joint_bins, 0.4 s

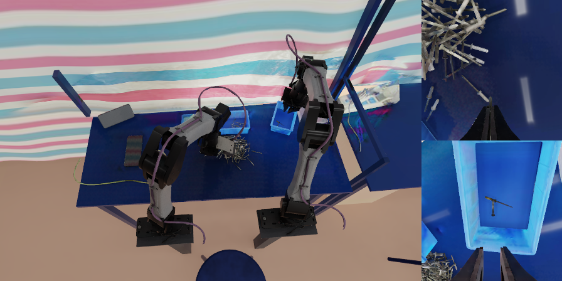R joints -12 124 112 -78 -8 11, 417 -293 116, 3 14 -99, -39 -91 -14, 13. L joints -35 108 75 -58 0 68, 272 38 61, -2 1 -100, -97 23 2, 1. Camera -172 44 973, 48 -1 -88, -6 -100 -2

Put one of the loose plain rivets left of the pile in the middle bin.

128 128 128 128 128 128 42 128 129 137 119 128 128 0
